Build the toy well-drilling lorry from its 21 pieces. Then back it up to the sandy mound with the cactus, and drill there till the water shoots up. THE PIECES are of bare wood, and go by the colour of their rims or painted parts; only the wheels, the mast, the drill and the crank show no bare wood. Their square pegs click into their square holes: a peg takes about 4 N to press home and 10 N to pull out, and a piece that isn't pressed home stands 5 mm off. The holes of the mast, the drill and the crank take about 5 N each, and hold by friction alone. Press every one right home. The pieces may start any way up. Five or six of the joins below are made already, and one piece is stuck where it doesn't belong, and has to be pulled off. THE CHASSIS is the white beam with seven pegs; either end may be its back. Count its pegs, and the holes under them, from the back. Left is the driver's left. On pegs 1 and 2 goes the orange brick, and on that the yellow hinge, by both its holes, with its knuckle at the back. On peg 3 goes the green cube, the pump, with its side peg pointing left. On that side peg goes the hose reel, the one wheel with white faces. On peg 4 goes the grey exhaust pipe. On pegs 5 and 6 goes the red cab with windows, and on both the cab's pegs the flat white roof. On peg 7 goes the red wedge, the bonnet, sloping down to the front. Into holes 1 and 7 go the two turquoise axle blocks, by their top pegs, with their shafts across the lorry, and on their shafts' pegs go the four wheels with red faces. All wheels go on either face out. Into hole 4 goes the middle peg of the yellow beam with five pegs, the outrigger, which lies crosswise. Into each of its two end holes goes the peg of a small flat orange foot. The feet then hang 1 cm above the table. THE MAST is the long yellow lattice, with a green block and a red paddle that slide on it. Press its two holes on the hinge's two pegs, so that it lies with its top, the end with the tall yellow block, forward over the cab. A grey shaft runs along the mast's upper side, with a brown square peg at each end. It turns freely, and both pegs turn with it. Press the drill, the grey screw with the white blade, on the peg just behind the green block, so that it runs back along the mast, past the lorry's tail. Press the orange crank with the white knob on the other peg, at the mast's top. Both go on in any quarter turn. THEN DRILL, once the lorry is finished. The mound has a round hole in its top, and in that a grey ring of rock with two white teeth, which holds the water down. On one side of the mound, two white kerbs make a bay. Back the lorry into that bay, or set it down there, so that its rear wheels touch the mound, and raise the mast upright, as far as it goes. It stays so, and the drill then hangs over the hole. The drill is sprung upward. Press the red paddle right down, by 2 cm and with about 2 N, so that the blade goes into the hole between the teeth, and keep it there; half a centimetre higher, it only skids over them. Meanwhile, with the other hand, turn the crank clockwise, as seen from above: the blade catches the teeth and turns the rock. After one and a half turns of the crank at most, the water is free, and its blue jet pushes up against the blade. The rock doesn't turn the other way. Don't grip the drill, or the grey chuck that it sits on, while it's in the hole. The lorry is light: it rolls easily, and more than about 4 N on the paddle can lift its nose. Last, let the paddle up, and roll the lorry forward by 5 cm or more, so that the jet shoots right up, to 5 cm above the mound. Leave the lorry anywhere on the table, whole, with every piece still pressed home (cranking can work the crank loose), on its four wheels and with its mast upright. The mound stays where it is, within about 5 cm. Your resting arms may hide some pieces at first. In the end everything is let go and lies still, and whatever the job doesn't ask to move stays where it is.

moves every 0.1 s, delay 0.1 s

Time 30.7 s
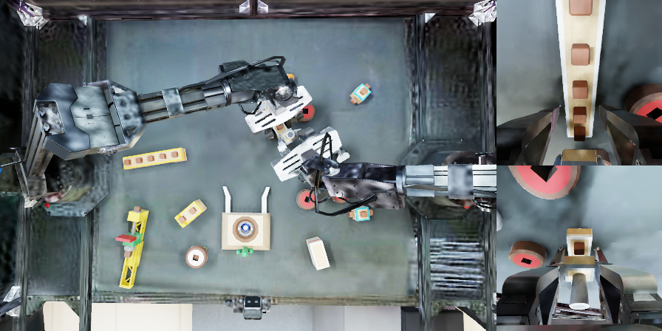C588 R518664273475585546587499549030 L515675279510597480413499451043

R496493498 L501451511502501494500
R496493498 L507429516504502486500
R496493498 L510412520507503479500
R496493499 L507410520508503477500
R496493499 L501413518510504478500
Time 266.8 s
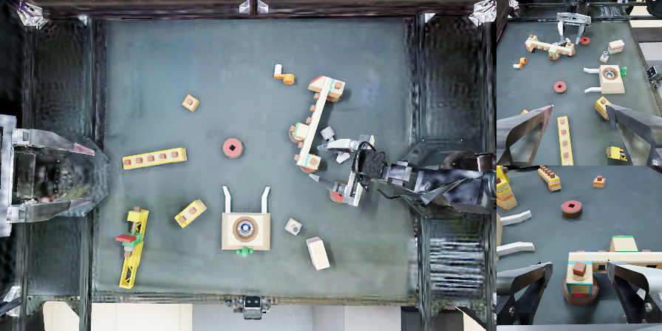C588 R534657257416548524469493405060 L436601250578562497504499600060

R476456478464508510500
R473449475463507511500
R477441472463505512500
R479437470462503512500
R486432467462500511500
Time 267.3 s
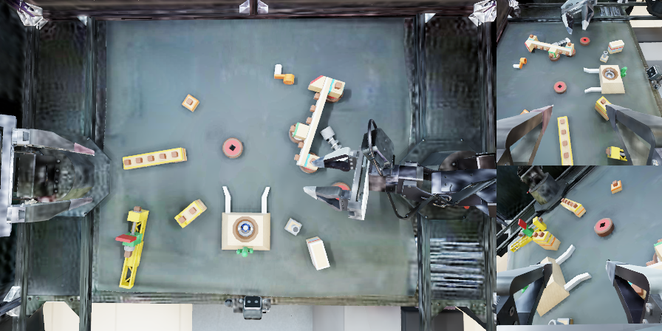C588 R526637248411543510463442427060 L436601250578562497504499600060

R490427466462497511500
R496466476466499499500
R501508489470501487500
R507540500472505477500
R510552505473508473500
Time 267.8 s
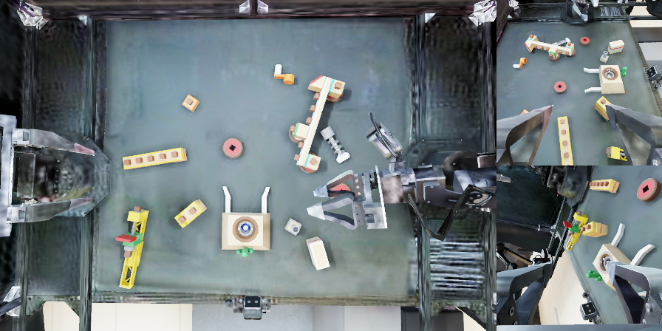C588 R524624239411544490461413469060 L436601250578562497504499600060

R516554506476508471500
R521555506477509470500
R527552505477511470500
R530549503477512470500
R533545502477513470500
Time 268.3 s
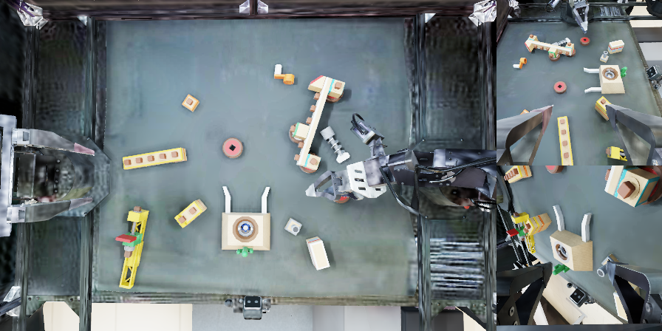C588 R532645241433571480426434511060 L436601250578562497504499600060

R535541501477514470500
R537536499477515470500
R538531497478515470500
R534525495481514473500
R531520495483512476500
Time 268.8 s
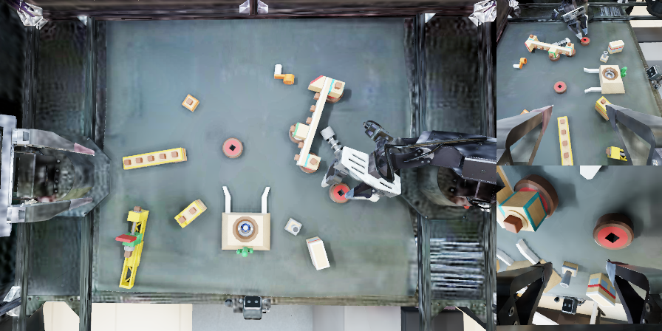C588 R546659241461585466414479546060 L436601250578562497504499600060

R520523493489507485500
R509526492495503492500
R503519494498501497500
R503510494
R504504496
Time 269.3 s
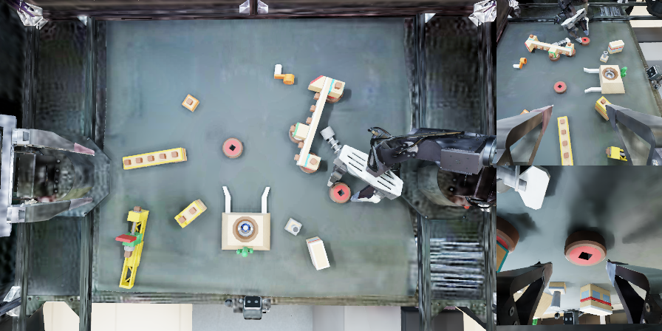C588 R551667240470587460417497556060 L436601250578562497504499600060

R504503496
R504503496
R504503496
R504503496
R504502496
R504502496
R504503496
R504502496
R504502496
R504503496
R504502496
R504502496
R504502496
R504502496
R505507494
R504512493498499497500
R505515491498499497500
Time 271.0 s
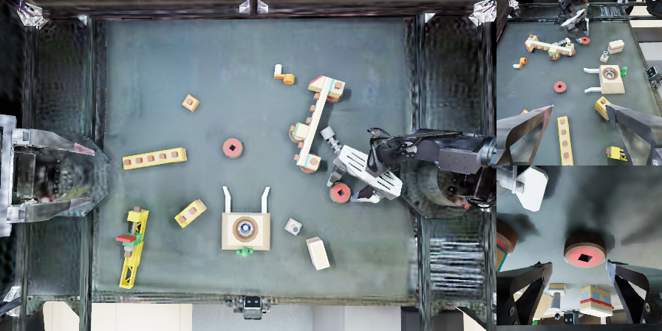C588 R551668240470587460417497556060 L436601250578562497504499600060

R505517491498499497500
R505516491498499498500
R505516491498500498500
R505511492498500498500
R505507494498500498500
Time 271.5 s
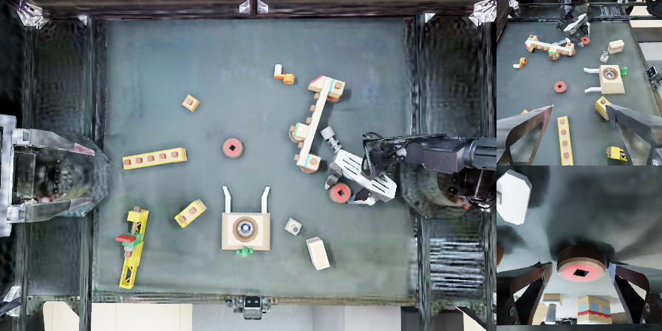C588 R551674238471586459417499556060 L436601250578562497504499600060

R503503496
R503502497
R502502498499499498460
R502501498499499498460
R502501497499499499460
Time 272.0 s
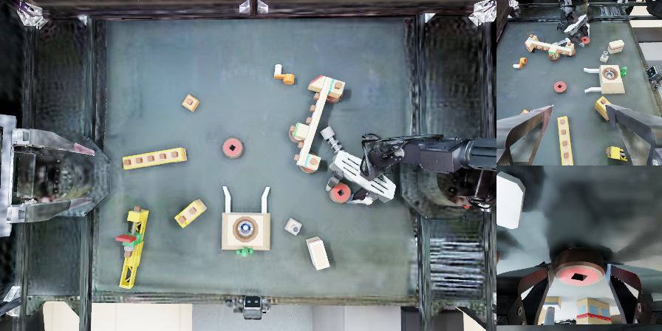C588 R551675238472587459417499556051 L436601250578562497504499600060

R501501498499499499460
R501501497499499499460
R501501497
R502501497
R501501497
R502501497
R502501497
R502501497
R501501497
R502501497
R502501497
R502501496
R502501497
R501500498
R502501497
R500490499499500500490
R497478501
R487463512499505501490
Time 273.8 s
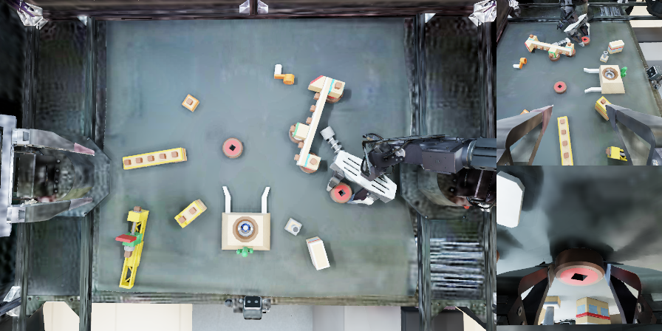C588 R551673238472587459417500556051 L436601250578562497504499600060

R477453524498509502490
R476448536498513501490
R479446542498515500490
R485447548500517499490
R489449552501518499490
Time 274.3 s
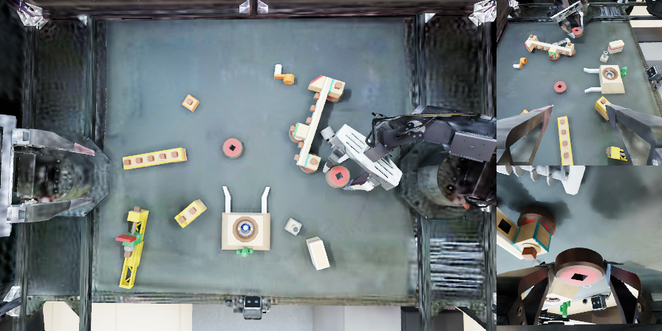C588 R543653251465586462428501570051 L436601250578562497504499600060

R494459559501521499490
R497468565501523499490
R502485569501524499490
R504499571500524500490
R508512568500523500490
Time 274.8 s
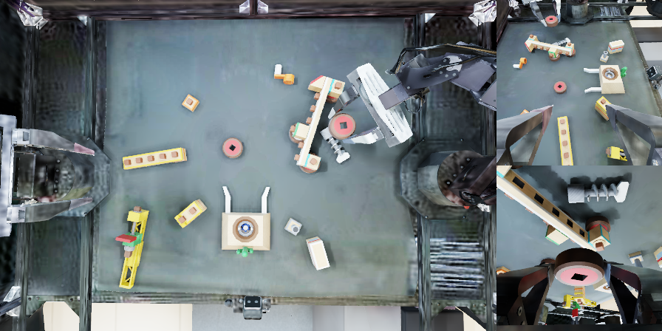C588 R542641277456587477455501590051 L436601250578562497504499600060

R510518565500522501490
R511521554501518501490
R511522545501515502490
R506522526500509501490
R503523511499504500490
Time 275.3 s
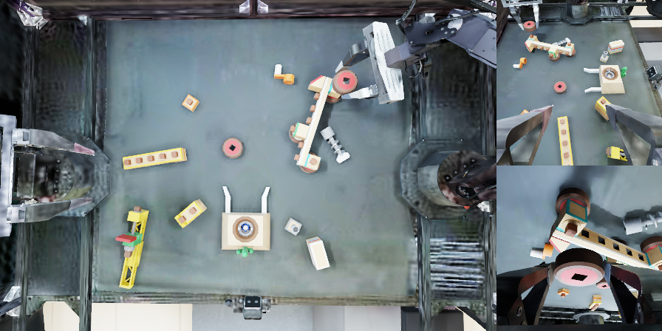C588 R547649302451587493483499599051 L436601250578562497504499600060

R500516500
R500508497
R500504496
R500503496
R500502498
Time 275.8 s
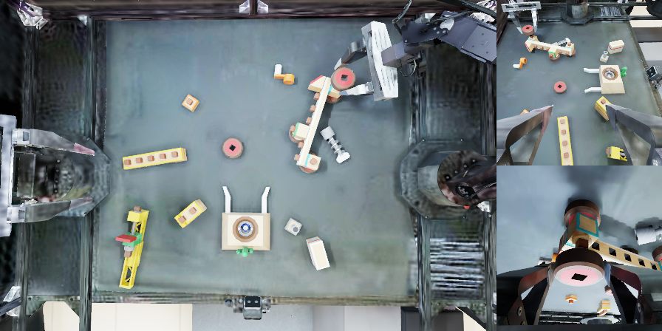C588 R547654304451587494486499599051 L436601250578562497504499600060

R500501498
R500501498
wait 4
R500503498
R499505498
R499507498
R500508498
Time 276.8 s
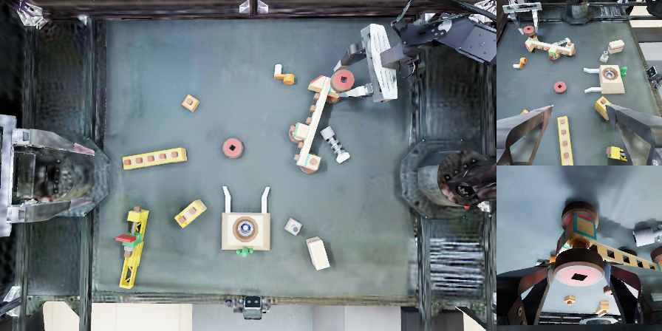C588 R547655303451587493485500599051 L436601250578562497504499600060

R499506498
R499503499
hold
R499501499
R498502500
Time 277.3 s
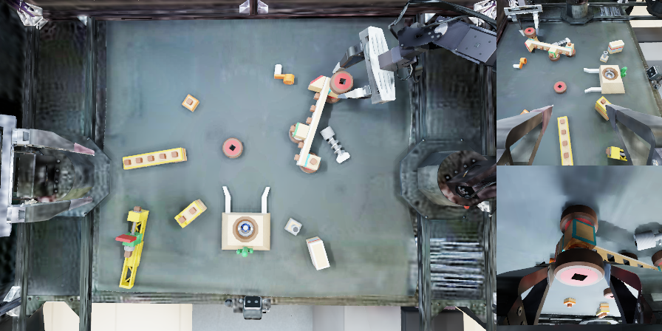C588 R547657303451587493485500599051 L436601250578562497504499600060

R498502500
hold
hold
hold
hold
hold
hold
hold
R501499501
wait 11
R500498501501499501490
R501497501
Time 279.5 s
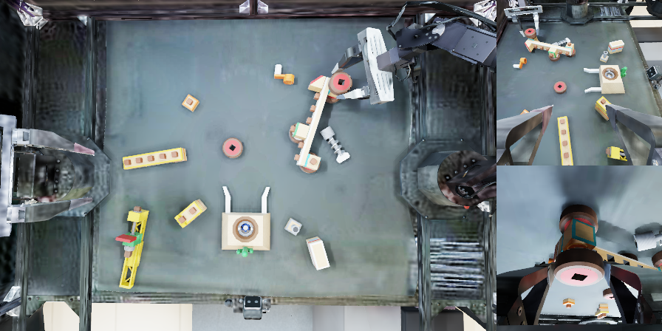C588 R547657303451587492484500599051 L436601250578562497504499600060

R501497501
R501498501
hold
R501499501
hold
R501500501
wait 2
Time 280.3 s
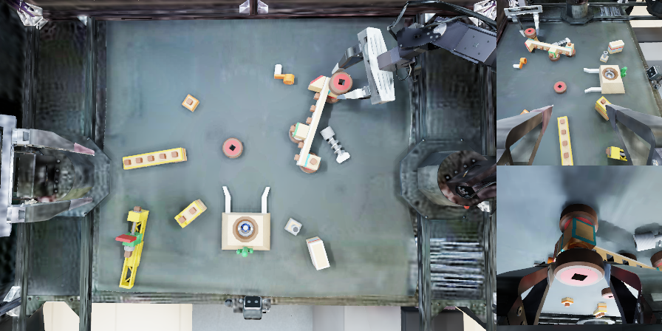C588 R547657303450586492483499599051 L436601250578562497504499600060

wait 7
R500502501499500500490
R500503501498500499490
R500505501
R500505501
R499504502
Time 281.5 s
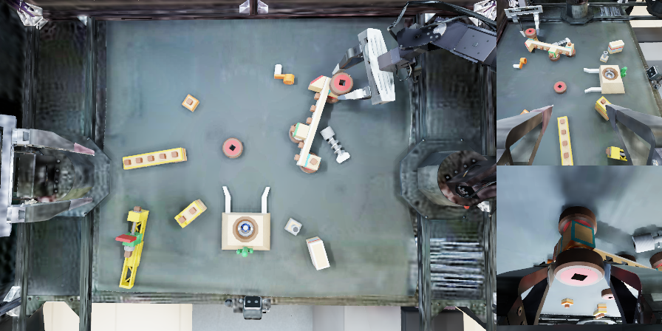C588 R547658303450586491484500599051 L436601250578562497504499600060

R499505502
R500507501
R502509500500499498490
R503508498499498498490
R503507498499498498490
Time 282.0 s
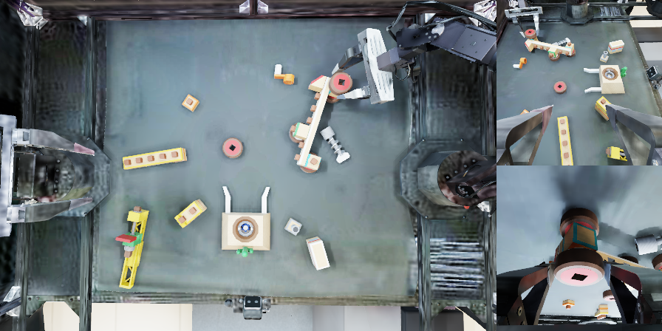C588 R547659303451587492484500599051 L436601250578562497504499600060

R502506498
R502506498
R502505498
R502505498
R502505499
R501505498
R502505498
R502505498
R502505498
R502505498
R502506497
R502504499
R501503499
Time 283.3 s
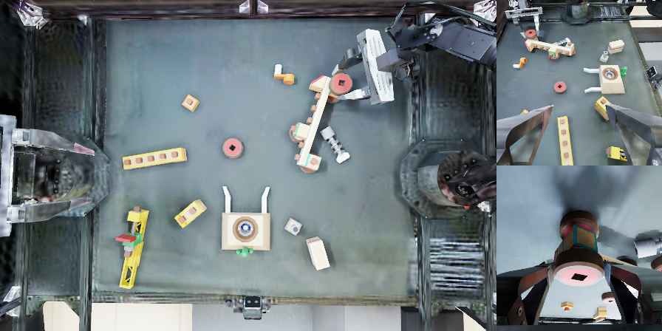C588 R548660303451587491483501599051 L436601250578562497504499600060

R501503499
R501503499
R501503499
R501502499
R501502499
R501502499
R501502499
R501503499
R501502499
R503506498500499498490
R505508497500498497490
R507512496500498496490
R507512496499498496490
R508511496498498496490
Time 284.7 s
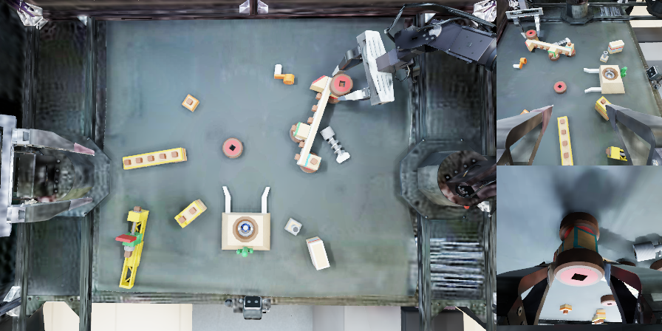C588 R548660303452587491482500598051 L436601250578562497504499600060

R510511496496498496490
R508511498498498498490
R505511501500499500490
R506511497500500496490
R506511493499500492490
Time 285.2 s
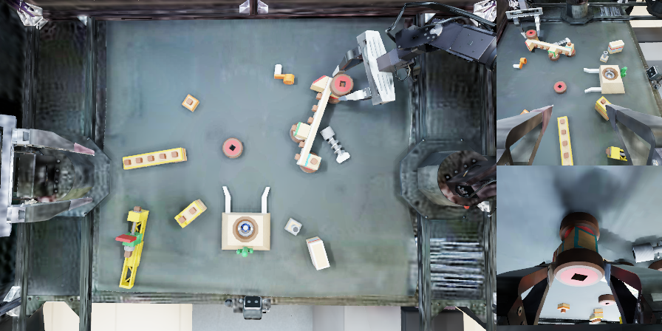C588 R549661303452587490480500598051 L436601250578562497504499600060

R504511495501500494490
R502511497502499498490
R504511497499499499490
R506511497497499498490
R503507498497500499490
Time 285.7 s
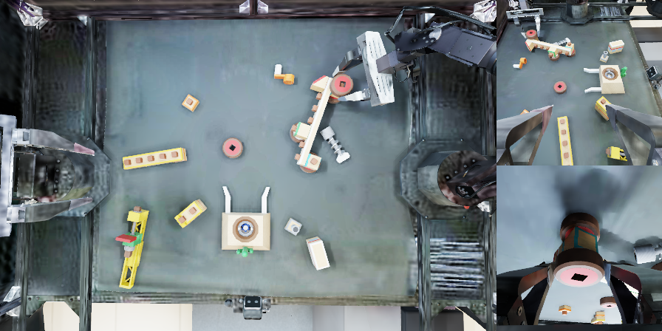C588 R549661303453588493481498598051 L436601250578562497504499600060

R499503500497501500490
R497500502
R496498501498501501490
R496497502
R496498501
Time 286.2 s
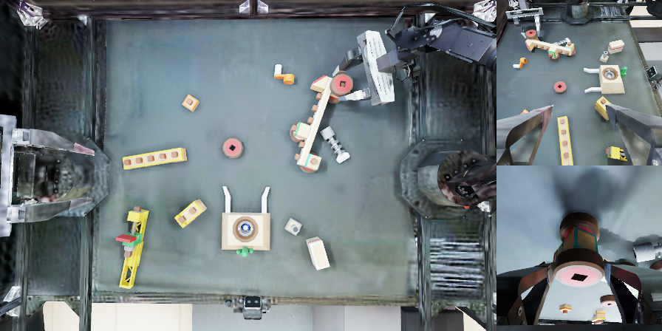C588 R549661303452587491482500598051 L436601250578562497504499600060

R496498501
R496498501
R497499501
R496498501
R496498501
R496499500
R497499501
R496498501
R496498501
R496499501
R497499501
R497499501
R496498501500501501514
R496498501500501501511
R496498501500500500509
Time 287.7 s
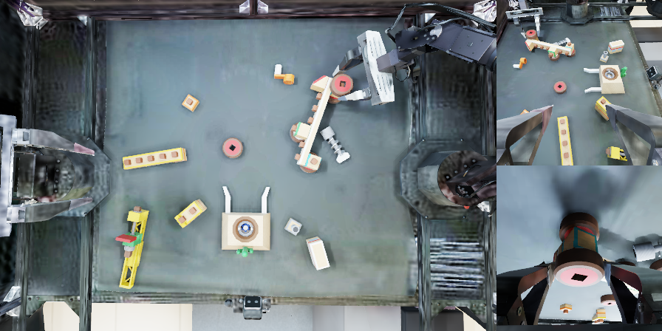C588 R549661303452587491482500598055 L436601250578562497504499600060

R497499501
R497499500
R496498502
R496497502
R496497502
R496497502
R496497502
R496497502
R501485502
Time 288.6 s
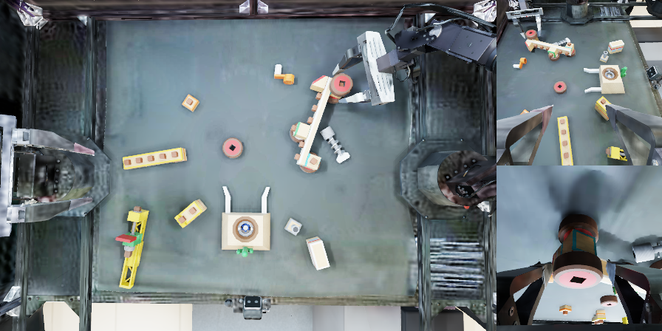C588 R549661303452587491483501598060 L436601250578562497504499600060

R505475501
R491469506511492504500
R474469514522485507500
R458473514529479509500
R451474512531477510500
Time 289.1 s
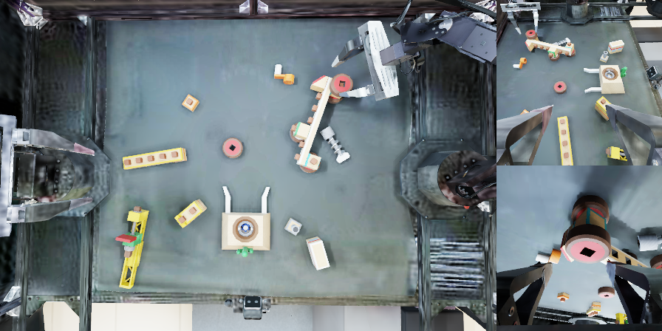C588 R545653305449586497472487595060 L436601250578562497504499600060

R447475510532478510500
R446475508533479509500
R446475503533480509500
R445472501534480509500
R446469497534481508500
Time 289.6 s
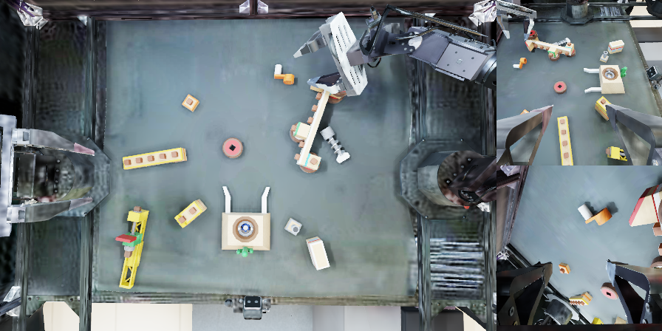C588 R523643307436575517448442563060 L436601250578562497504499600060

R446468493535482508500
R448464488536483508500
R448462484536484508500
R451459480537486508500
R453458477538488508500
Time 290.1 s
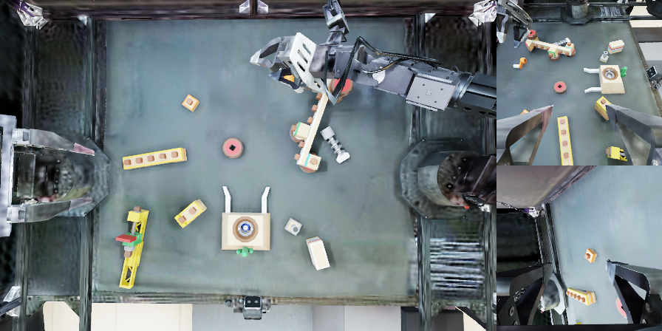C588 R501631303423556532444418509060 L436601250578562497504499600060

R456457471539489507500
R459457467540490506500
R464476461539493502500
R468495458538496498500
R478524459534499492500
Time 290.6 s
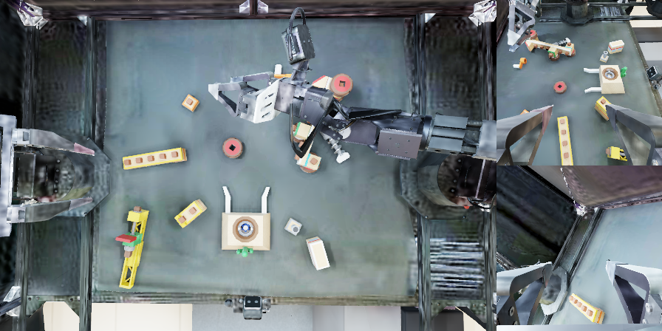C588 R483620289415530543451427453060 L436601250578562497504499600060

R487544461530500489500
R499558470526501486500
R508567475524501484500
R516567478523501484500
R521565477524500483500
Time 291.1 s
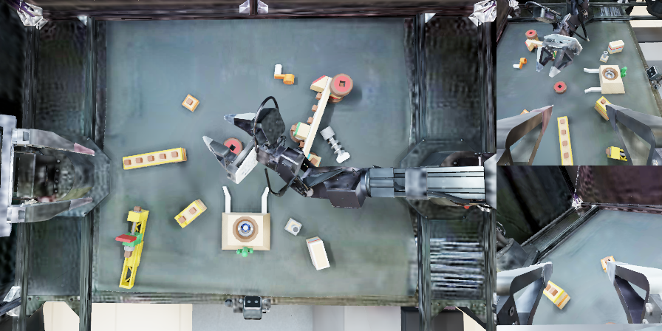C588 R479642274420527553441464428060 L436601250578562497504499600060

R522556480523499485500
R522548482521498487500
R512535492514499492500
R502526501508500496500
R498512504504500499500
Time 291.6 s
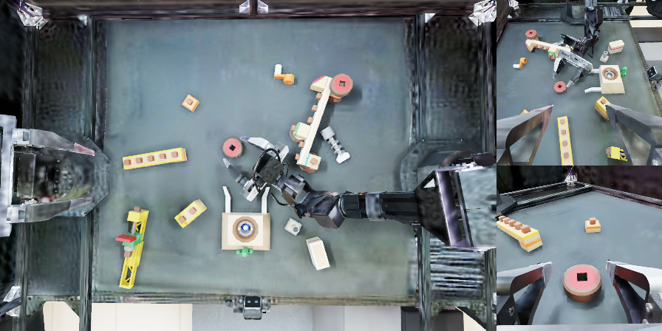C588 R486666266424527559438497422060 L436601250578562497504499600060

R497500503
R498494504
R497493503
R498493503
R498493503
R498493503
R498493503
R498493503
R499493503
R499493503
R498493502
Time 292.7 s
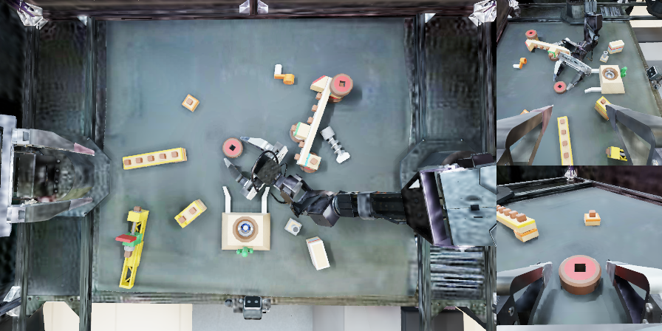C588 R486669267424527559438500421060 L436601250578562497504499600060

R498494501
R498494502
R499494501
R499494502
R499494501
R499494502
R498494501
R499495502
R499495502
R499495501
R499495501
R499496501
R499495502
R499495501
R499495502
R499495501
R499496501
R499495501
R496500504
R492503506
R490508510
R490511510
R493508505
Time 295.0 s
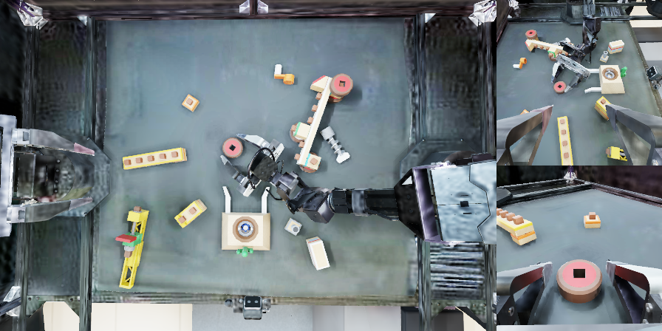C588 R483670269424526560438500421060 L436601250578562497504499600060

R497504503
R498502499
R498502499
R499502499500500501460
R499501499500500501460
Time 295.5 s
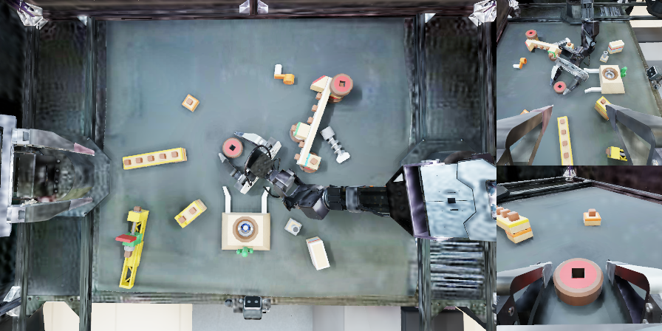C588 R482672270424526560438500421055 L436601250578562497504499600060

R499499500500500501460
R499499499500500501460
R499500499499500501460
hold
hold
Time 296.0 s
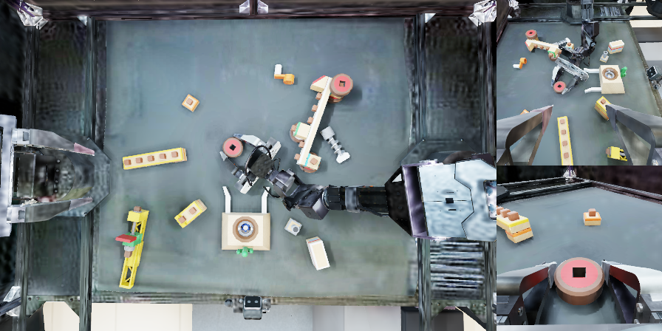C588 R482672270424525560438500421049 L436601250578562497504499600060

hold
hold
hold
hold
R500488500
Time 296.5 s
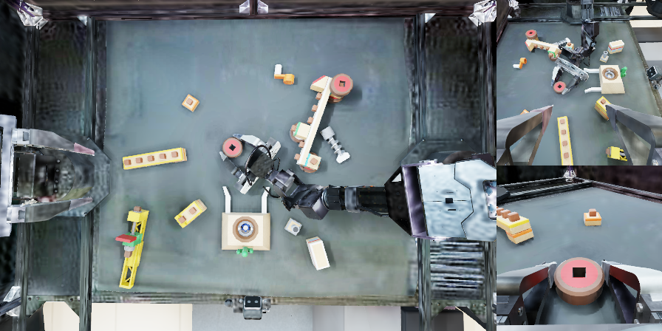C588 R482672270424525560438499421049 L436601250578562497504499600060

R500478500
R515462494500500498490
R530453487499500497490
R548457479
R558464473
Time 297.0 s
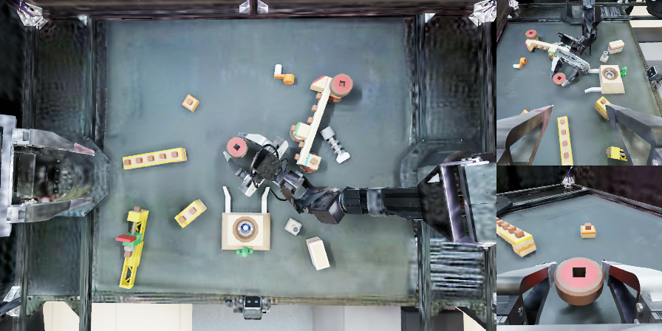C588 R487661268425527560438499422049 L436601250578562497504499600060

R567472477500500500490
R571477482
R573484491
R573489496501501500490
R563499502
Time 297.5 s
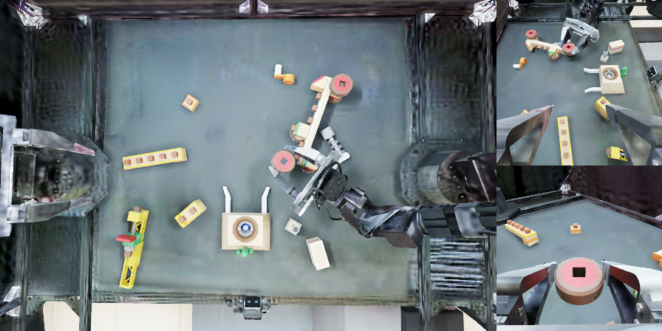C588 R515649259424526559438498421049 L436601250578562497504499600060

R553506504
R533515505
R517519503
R508516503502499498490
R507511502503499497490
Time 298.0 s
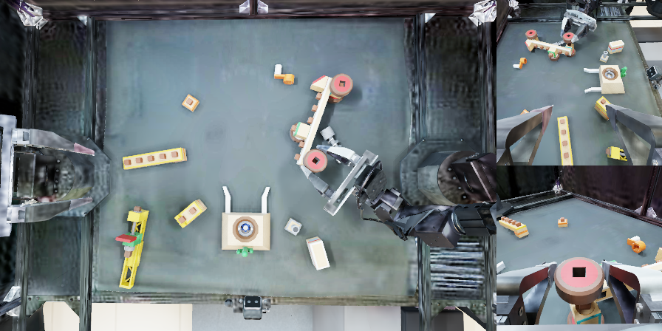C588 R529650260424525560437496422049 L436601250578562497504499600060

R506507502502500497490
R506506502502500497490
R506506502502500497490
R505505501
R506506502502499497490
R505506502502499497490
R505506502502500497490
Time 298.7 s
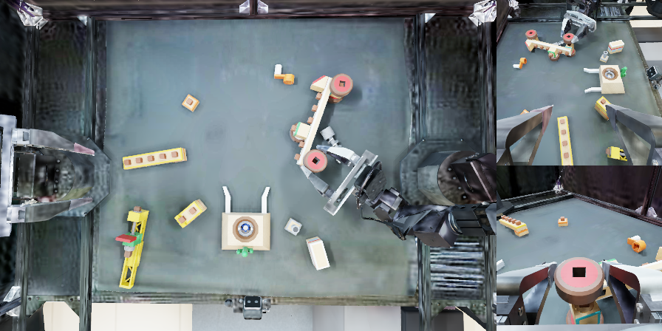C588 R529651260424525560438496422049 L436601250578562497504499600060

R506506503
R506506503
R505506502
R505506502
R505506502
R505505502
R505505502
R505505502
R504504501
R504504501
R504504501
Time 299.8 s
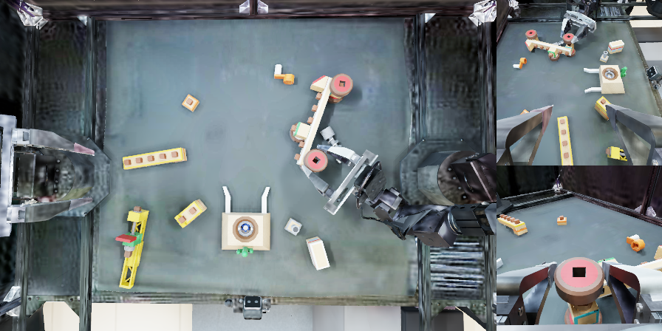C588 R530652260424525560437497422049 L436601250578562497504499600060

R503504501
R503503501
R504503501
R504504501
R504504501
R504504501
R504504501
R503504501
R504504502
R503503501
R502503501
R503503501
R503502501
R502501500
R502502500
R502502501
R502502501
R502502501
R502501500
R502502500
R502502500
R502501501
R502504500501498499490
R502506500
R502508501501498499490
R502507500500497499490
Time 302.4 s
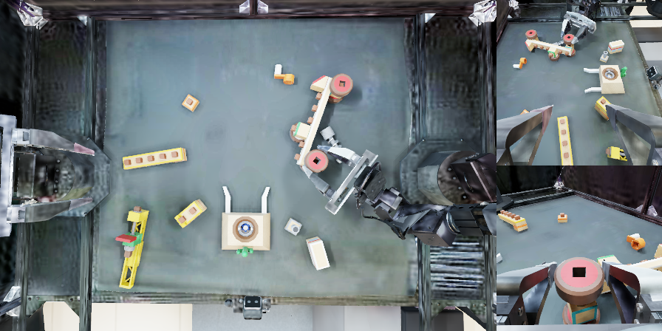C588 R530653260423525559439499421049 L436601250578562497504499600060

R502505501
R502503502
R502503503
R501504502
R500504502
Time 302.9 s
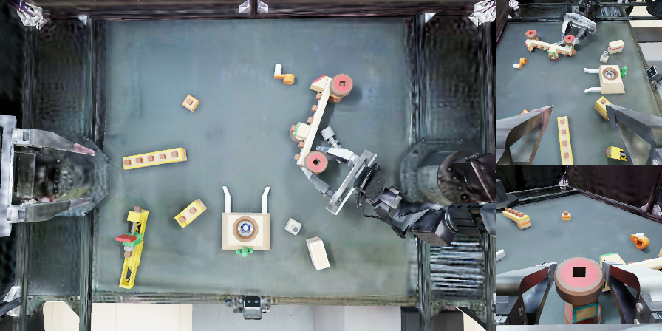C588 R530654259422526557441499419049 L436601250578562497504499600060

R499503502
R500502502
R500502502
R500501502
R500501502
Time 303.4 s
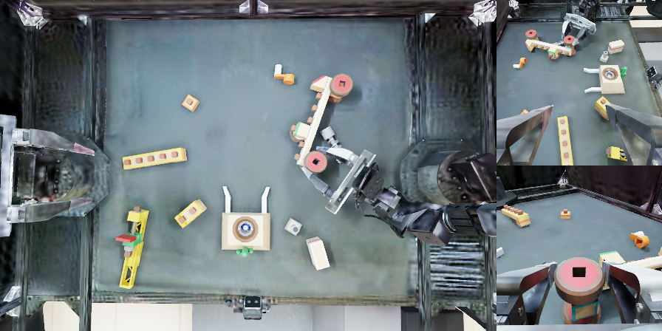C588 R531655259422526557441500419049 L436601250578562497504499600060

hold
R500500502500502500490
R501501504499504500490
R501500503499503500490
hold
R498499500
